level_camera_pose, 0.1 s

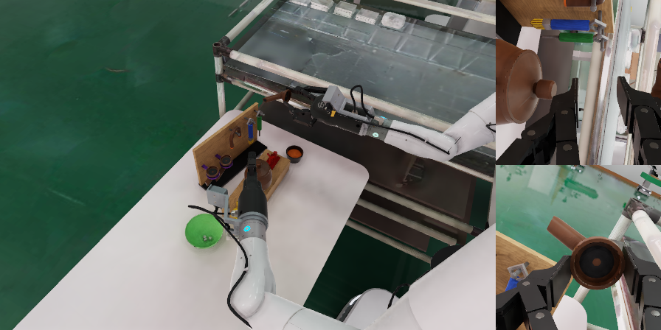R 118 649 751, -86 5 51, 45 -42 79, 40. L 12 719 568, 1 26 97, -3 -97 26, 29. Camera 928, 0 79 61, 100 0 0
R530662438414505551545458579040 L503680392501526597497403526029

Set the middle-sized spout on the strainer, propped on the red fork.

R529665431413506549541453578036 L505679392498522598491403522028
